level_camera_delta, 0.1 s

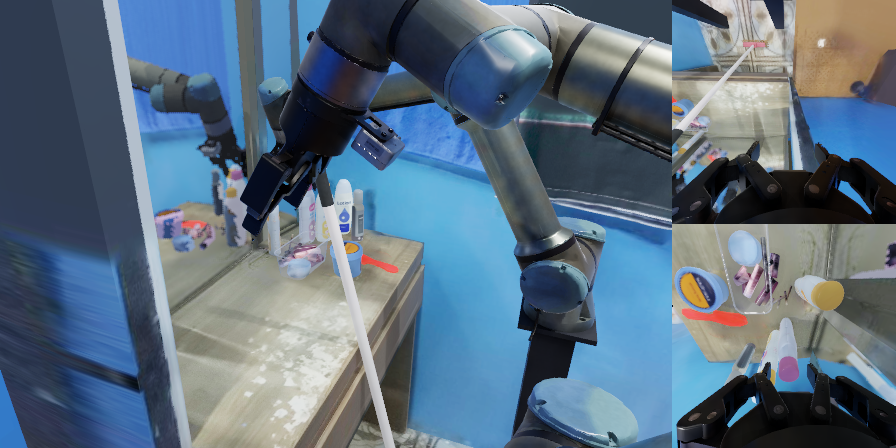R -86 461 1327, 21 91 37, -87 0 49, 61. L -76 223 527, -44 88 20, -40 1 -91, 88. Camera 645, 0 41 91, 100 0 0

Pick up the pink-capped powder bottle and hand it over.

R503506502500500499460
